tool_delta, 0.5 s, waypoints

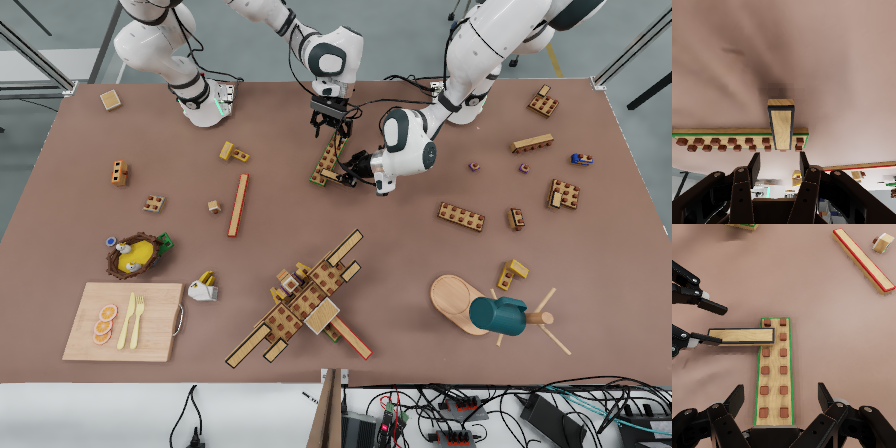R -44 854 637, -23 88 -42, -91 -4 40, 90. L 7 860 513, -65 70 28, -40 0 -92, 51. Camera 939, -2 94 34, 100 2 0

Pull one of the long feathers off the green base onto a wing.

R491490509504503502500 L500500500500500500500
